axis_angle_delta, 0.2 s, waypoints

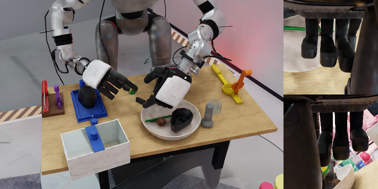R 168 -86 268, 28 83 -49, 82 5 56, 37, tips 6 83 207, -10 172 199, -14 78 131, -32 79 122, -51 87 115. L 171 -47 258, -76 -63 -16, -60 57 56, 54, tips -53 -82 192, -71 -187 184, -50 -79 119, -66 -78 108, -83 -83 96. Camera 949 -281 874, -76 22 -62, 28 96 0

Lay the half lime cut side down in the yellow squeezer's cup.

right position: -0.6 0.3 -0.5; rotation: 0.76 0.53 -0.38 3.6; gripper: 3.3; thumb: 0.0 -0.1 0.0; index: 0.0 0.0 0.0; middle: 0.0 0.0 0.0
left position: -0.2 -0.2 -0.5; rotation: 0.60 0.74 -0.31 1.3; gripper: 6.2; thumb: 0.0 -0.2 0.1; index: 0.0 0.1 0.0; middle: 0.0 0.0 0.0
